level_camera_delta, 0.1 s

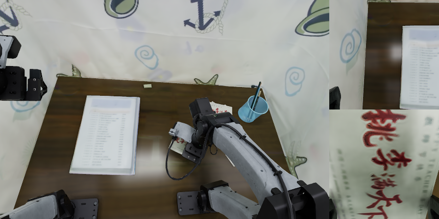R 184 652 202, 1 100 6, 42 -6 90, 89. L -300 397 252, -5 89 46, 100 2 7, 98. Camera 706, 10 87 47, 99 -12 0

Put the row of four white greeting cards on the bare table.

R461499505502477502493 L500500500
